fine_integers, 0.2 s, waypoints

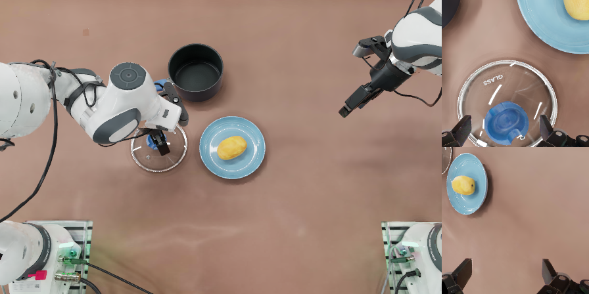R 343 -299 183, -29 41 -86, 50 -71 -50, 86. L 312 226 68, -1 0 -100, -89 -46 1, 85. Camera -47 34 1049, 32 1 -95, 0 -100 -1
34261,-29916,18347,-25084,-7951,2102,8569,31246,22551,6755,26760,-16317,-87,8511

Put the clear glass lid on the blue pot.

34277,-29916,18353,-25085,-7935,2098,8577,31132,22943,4535,26853,-16343,-107,8580
